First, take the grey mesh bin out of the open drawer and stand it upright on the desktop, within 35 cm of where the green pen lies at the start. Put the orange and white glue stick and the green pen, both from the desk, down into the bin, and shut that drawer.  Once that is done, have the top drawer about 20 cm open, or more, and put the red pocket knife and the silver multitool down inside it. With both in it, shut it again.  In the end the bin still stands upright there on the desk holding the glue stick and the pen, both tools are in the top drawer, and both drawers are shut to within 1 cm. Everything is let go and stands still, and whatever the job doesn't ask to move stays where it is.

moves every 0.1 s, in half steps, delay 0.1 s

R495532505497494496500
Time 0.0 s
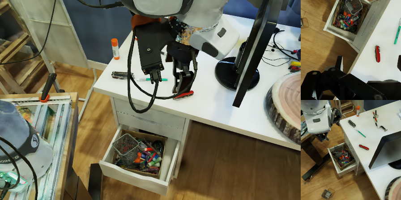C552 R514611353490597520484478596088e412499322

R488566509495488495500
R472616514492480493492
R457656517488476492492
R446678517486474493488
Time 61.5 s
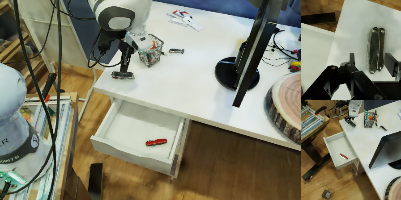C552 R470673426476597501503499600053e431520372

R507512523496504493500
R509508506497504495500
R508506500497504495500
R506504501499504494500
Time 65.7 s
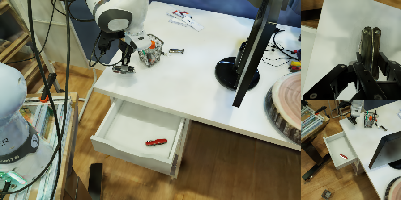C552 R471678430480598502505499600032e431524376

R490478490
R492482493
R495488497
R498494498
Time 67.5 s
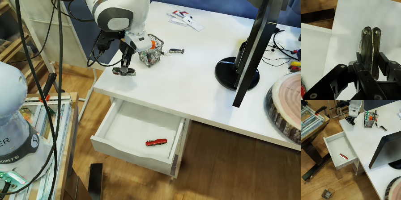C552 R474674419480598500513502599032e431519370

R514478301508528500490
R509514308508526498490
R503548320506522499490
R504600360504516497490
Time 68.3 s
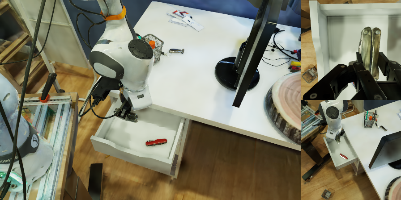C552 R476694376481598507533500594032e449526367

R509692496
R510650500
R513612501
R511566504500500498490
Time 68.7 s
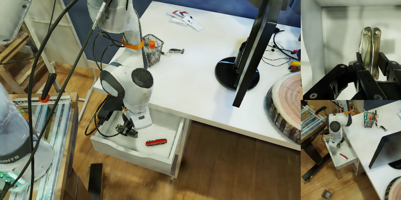C552 R476717375479598506533501595032e462545374

R508536507502498498490
R505516505502498498519
R502506502502498498519
R502506498500500498519
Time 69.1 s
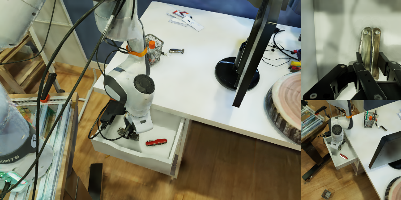C552 R477721377479598507532500595038e465550375

R499506494500500498512
R498506492
R498506492
R498506490
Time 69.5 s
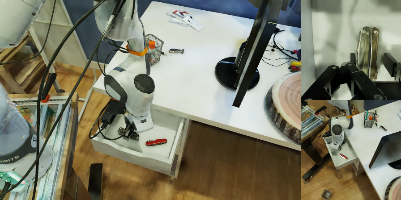C552 R477721377480598507532500595051e465551375

R498506492
R499506494
R500504498
hold
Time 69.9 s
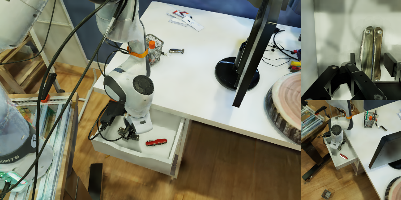C552 R477722376480598506532500595051e466551375

hold
hold
hold
hold
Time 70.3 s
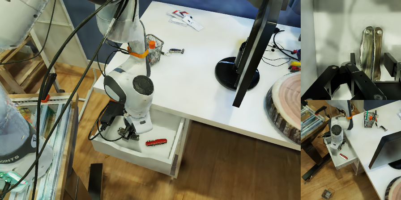C552 R477722376480598507532500595051e466551374

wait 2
R498470500500500502500
R495440503501498504500
R494390499506514507500
R489344496510530510500
R487320466518560517500
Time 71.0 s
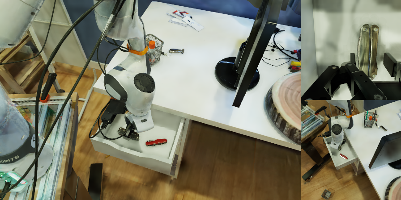C552 R479716377480598508536500593051e464544371

R487310437525582521500
R487346388529588523500
R490386353533584520500
R492432332533582520500
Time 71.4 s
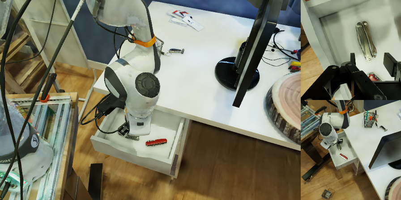C552 R481696363480595526570495572051e462528356

R493464330532578518500
R501518367532580518479
R509560404530582516479
R509608463528576517460
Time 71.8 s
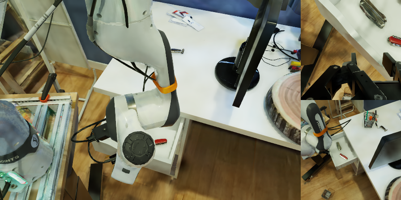C552 R482694338489588547593493535039e471528338

R509646504524568517468e617656453
R511634541518548517471e594642480
R511612563515534515480
R515568562508520511489
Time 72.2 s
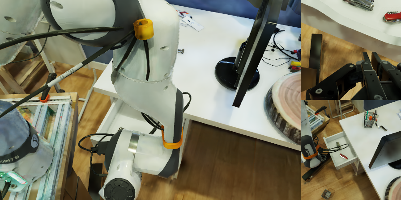C552 R483712339499583556600498505002e482542331

R521532553504512507500
R526508556505508505500
R529496561507506505500
R538490596515506503500
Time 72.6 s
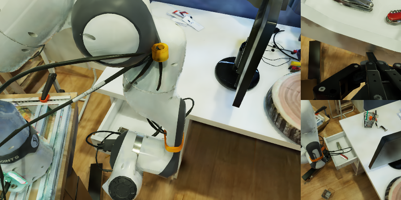C552 R484717345500582557600500501000e486550333

R547490627521504504500
R553490646525504503500
R557490656529502502500
R555490658529504502500
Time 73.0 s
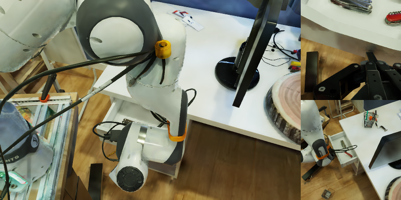C552 R489717360500577563600500501000e486551335

R554492652529504504500
R551492649529504504500
R549494645529502504500
R543494626524502505500
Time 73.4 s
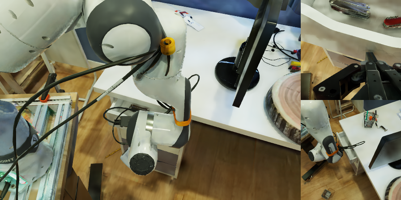C552 R496717380500569572600499501000e487554339

R537496609519504504500
R527498582511504506500
R521498559507504505500
R515500542503502505500
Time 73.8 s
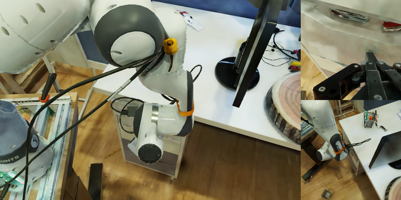C552 R501717393500565576600499501000e487558342

R511502534
R510502531
R511502532499502506500
R507500531501498504500
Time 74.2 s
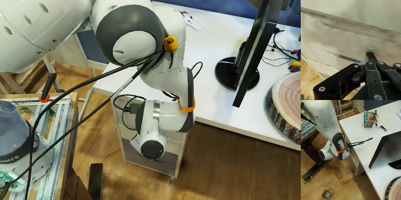C552 R502717395500565576600499501000e487558344

R501496533502496502500
R501492533505496503500
R501492533505496503500
R487486505506492501514
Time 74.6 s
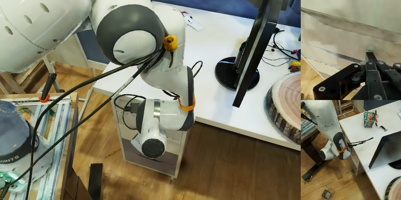C552 R502717395500566575600499501000e487559344

R475480477508490500510
R463476438508490500540
R451470404509494502539
R450470390505500505540
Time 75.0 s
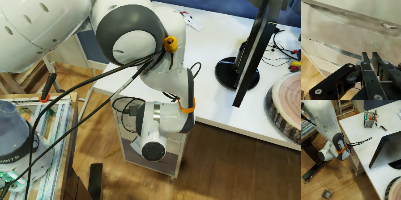C552 R500718389498566575600498504022e487559342

R456468395503504505540
R468464433505502505540
R475462470505500503540
R481462496505496503540
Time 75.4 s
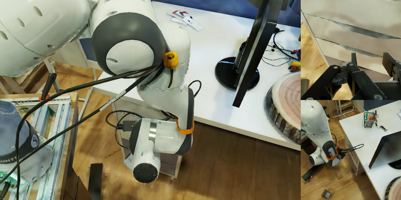C552 R497718375500566575600499501056e488558336

R481464508505496503532
R483466508505496503524
R481468508505496505515
R484474503503496504507
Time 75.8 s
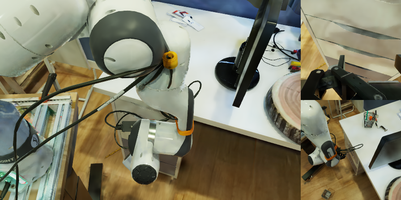C552 R496716376499565576600499502089e488556335

R490482500
R495490497
R500496498
hold
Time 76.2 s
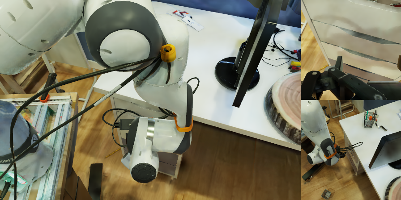C552 R494713376498564576600500503089e487554336

R502506500
R502506500
R502506500
R502506500
R502506500
R502506500
R502506500
R502506500
R502506502
R502506502
R502506502
R500506502
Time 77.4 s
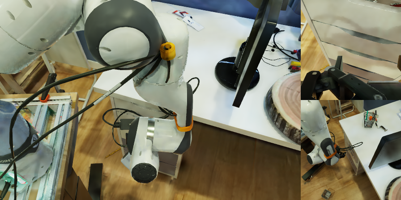C552 R495713376498565576600500503089e487554336

R500504500
hold
hold
hold
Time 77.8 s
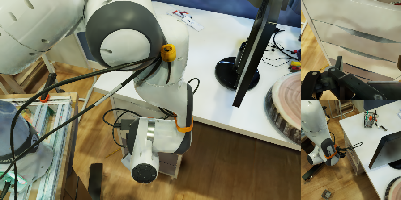C552 R495714376498565576600500503089e487554336

hold
hold
hold
hold
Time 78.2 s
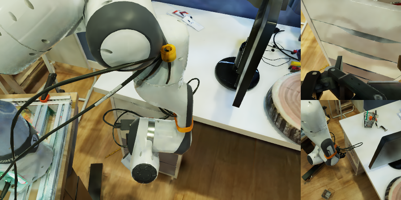C552 R495714376498565576600500503089e487555336

done
